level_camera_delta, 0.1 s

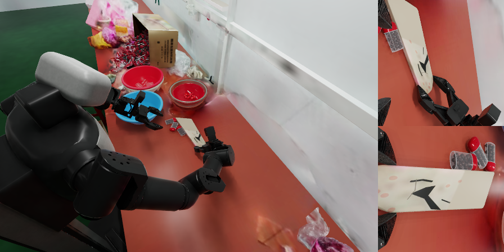R 73 950 717, -32 67 67, 90 0 43, 67. L -147 789 762, 83 56 7, 8 0 -100, 91. Camera 966, 0 73 68, 100 0 0

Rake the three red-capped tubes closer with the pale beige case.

R492500496500494500485 L500500500500500500501
